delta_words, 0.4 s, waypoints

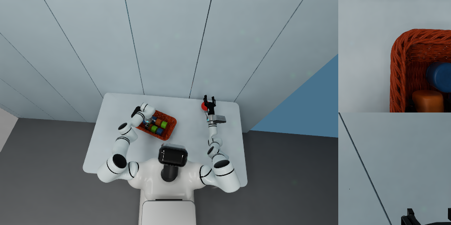R 311 1081 683, -4 -16 99, 89 45 11, 62. L -138 1287 545, -4 100 7, 41 -5 91, 58. Camera 1336, 2 89 46, 100 -2 0

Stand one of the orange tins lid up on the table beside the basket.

L right 2 down 10 tipaway 0 close 40
